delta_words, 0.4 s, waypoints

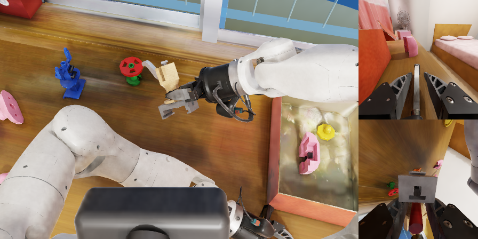R -17 653 443, -84 53 12, -45 -55 -70, 30. L 252 828 107, 85 34 -41, -43 -1 -90, 30. Camera 854, -1 87 49, 100 1 0

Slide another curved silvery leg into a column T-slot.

R away 1 ccw 1 close 30 L right 4 down 2 near 2 tipaway 0 close 5
